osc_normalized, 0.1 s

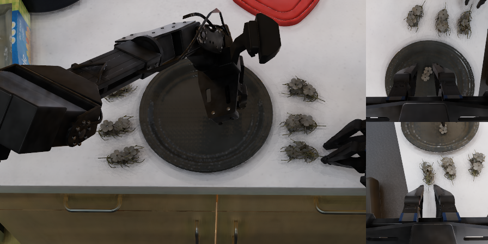R 399 -189 27, 17 72 -67, 97 -23 -1, 20. L 487 -47 52, 11 -42 -90, -99 -7 -9, 29. Camera -1 -1 852, 48 5 -88, 3 -100 -4

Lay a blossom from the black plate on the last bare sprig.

[-0.002, 0.001, -0.017, 0.000, 0.000, 0.000, 0.39, -0.002, 0.012, -0.012, -0.003, 0.001, -0.025, 0.13]
